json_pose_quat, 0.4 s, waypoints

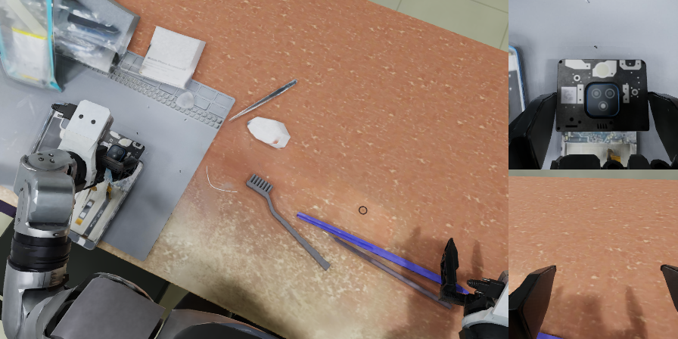R 297 -205 89, 90 27 -35, 27 -96 -5, 81. L 175 342 48, 56 1 -83, 5 -100 2, 69. Camera 65 27 731, 27 15 -95, 49 -87 0
{"right": {"position": [0.297, -0.205, 0.089], "rotation": [0.097, -0.816, -0.101, -0.561], "gripper": 0.081}, "left": {"position": [0.175, 0.342, 0.048], "rotation": [0.001, 0.957, 0.026, 0.290], "gripper": 0.069}}

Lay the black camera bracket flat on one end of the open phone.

{"left": {"position": [0.170, 0.342, 0.030], "rotation": [0.002, 0.958, 0.024, 0.284], "gripper": 0.058}}
